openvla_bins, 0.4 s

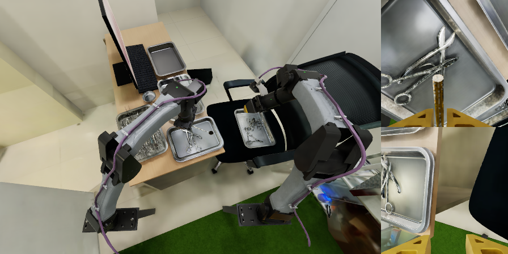R 254 -78 676, -56 24 79, 79 -15 60, 21. L -16 -14 680, 5 33 94, 34 -89 30, 5. Camera 736, 0 -45 -89

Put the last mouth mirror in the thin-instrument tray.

128 128 128 128 128 128 59 128 128 127 128 127 127 0
